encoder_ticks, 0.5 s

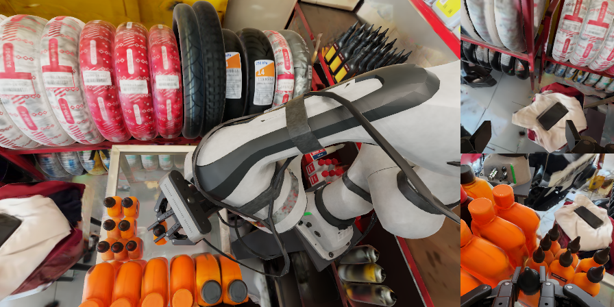R joints 55 -6 21 -149 119 164 -136, 143 8 351, -4 72 -70, 99 12 7, 25. L joints 4 -63 8 -159 3 123 7, 347 548 569, 46 -2 -89, 1 -100 3, 90. Camera 57 6 876, 33 -40 -86, -46 -86 23
2675,1985,2281,354,3396,3915,495,25,2090,1333,2138,233,2078,3451,2127,90

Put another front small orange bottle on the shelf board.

2675,1977,2282,349,3395,3914,497,0,2090,1333,2138,233,2078,3451,2127,90
